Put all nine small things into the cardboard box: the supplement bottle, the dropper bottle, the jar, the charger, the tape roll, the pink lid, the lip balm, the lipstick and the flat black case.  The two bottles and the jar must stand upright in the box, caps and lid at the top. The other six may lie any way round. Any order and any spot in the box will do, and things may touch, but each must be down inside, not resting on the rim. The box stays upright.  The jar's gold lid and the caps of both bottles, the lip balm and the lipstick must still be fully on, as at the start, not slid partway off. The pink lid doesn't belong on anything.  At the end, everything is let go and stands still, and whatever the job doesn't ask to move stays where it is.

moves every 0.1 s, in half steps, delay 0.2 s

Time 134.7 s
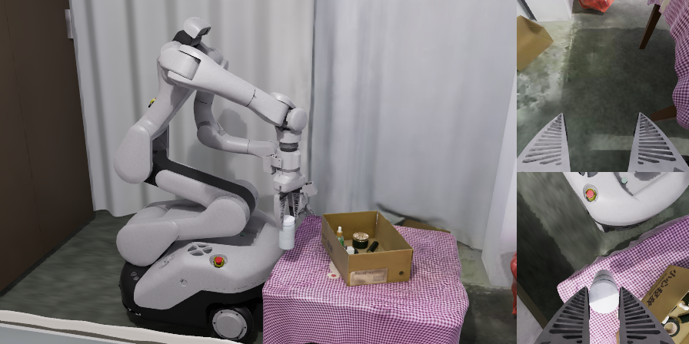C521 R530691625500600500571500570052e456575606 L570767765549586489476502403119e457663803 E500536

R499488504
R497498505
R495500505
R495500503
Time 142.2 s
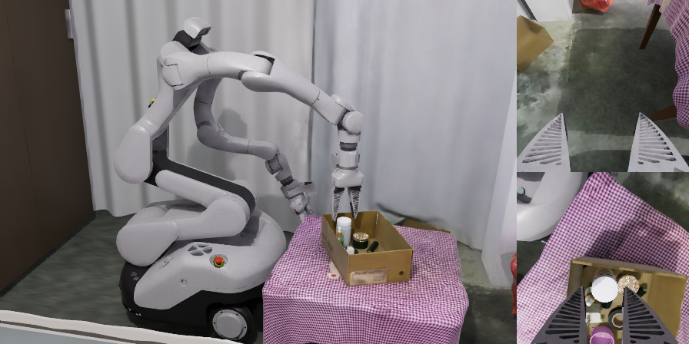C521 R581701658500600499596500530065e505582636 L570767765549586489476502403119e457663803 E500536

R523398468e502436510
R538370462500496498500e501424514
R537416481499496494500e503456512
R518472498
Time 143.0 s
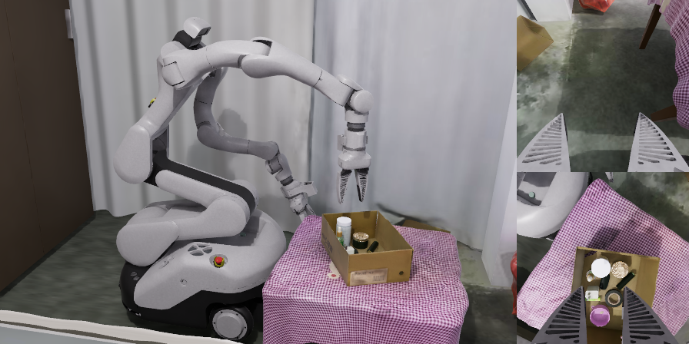C521 R585683652500600500596500529065e505571638 L570767765549586489476502403119e457663803 E500536

hold
hold
hold
hold
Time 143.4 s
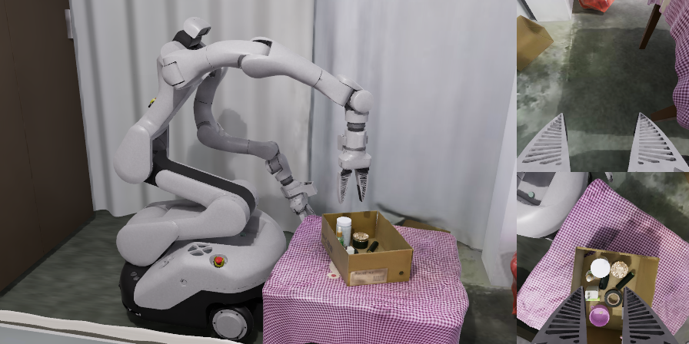C521 R585683652500600500596500529065e505571638 L570767765549586489476502403119e457663803 E500536

hold
hold
hold
hold
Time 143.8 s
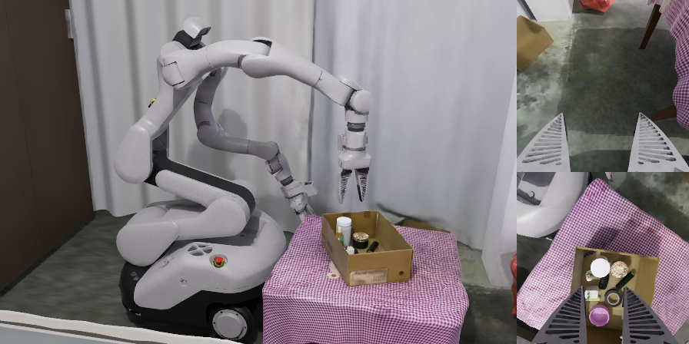C521 R585683652500600500596500529065e505571638 L570767765549586489476502403119e457663803 E500536

hold
hold
hold
hold
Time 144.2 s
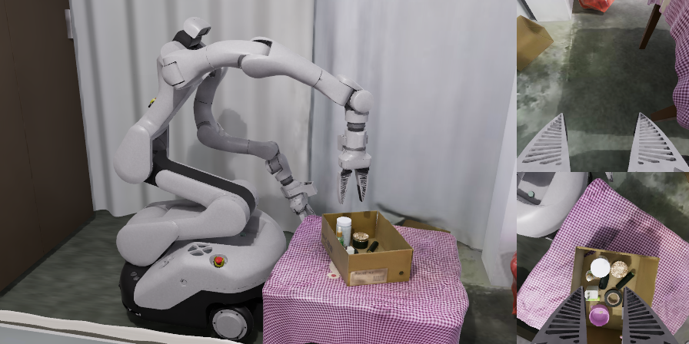C521 R585683652500600500596500530065e505571638 L570767765549586489476502403119e457663803 E500536

done
